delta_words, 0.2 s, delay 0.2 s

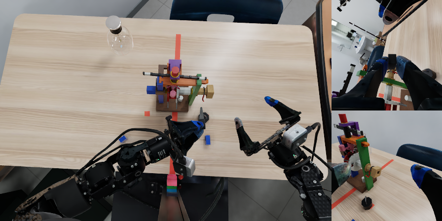R 224 532 121, -55 0 84, 84 1 55, 92. L 93 546 77, 88 14 44, 14 82 -55, 11. Camera 762, 0 98 22, 100 0 0

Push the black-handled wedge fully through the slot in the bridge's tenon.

R right 0 tipaway 0 open 1 L right 7 up 1 away 11 tipaway 22 cw 2 tipleft 6 close 11
